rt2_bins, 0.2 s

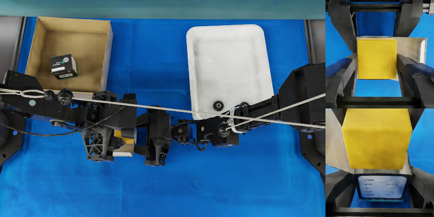R -5 88 24, -1 94 -35, 100 1 1, 47. L -9 92 97, 0 -43 -90, -100 -1 0, 40. Camera -164 -16 801, 30 2 -95, 3 -100 -1

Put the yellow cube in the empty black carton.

0 128 128 128 128 128 128 101 128 128 122 128 128 128 124
